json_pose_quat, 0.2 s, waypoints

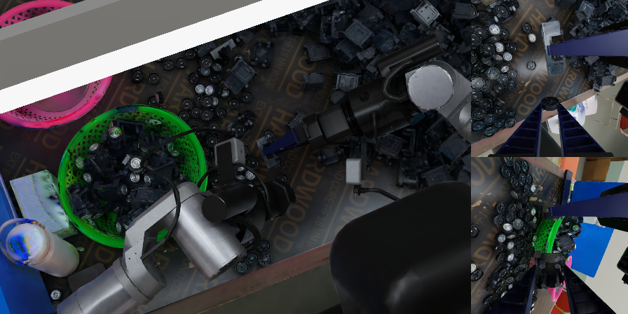R 361 -42 152, 5 87 -50, -9 50 86, 40. L 288 -21 145, 18 -54 -82, -19 -84 51, 23. Camera 100 142 1211, 25 -11 -96, -41 -91 0
{"right": {"position": [0.361, -0.042, 0.152], "rotation": [0.047, -0.027, 0.864, 0.500], "gripper": 0.040}, "left": {"position": [0.288, -0.021, 0.145], "rotation": [0.276, 0.952, -0.067, 0.115], "gripper": 0.023}}

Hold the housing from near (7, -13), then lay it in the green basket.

{"right": {"position": [0.358, -0.040, 0.150], "rotation": [0.040, -0.021, 0.865, 0.500], "gripper": 0.015}, "left": {"position": [0.301, -0.026, 0.147], "rotation": [0.289, 0.949, -0.033, 0.118], "gripper": 0.005}}
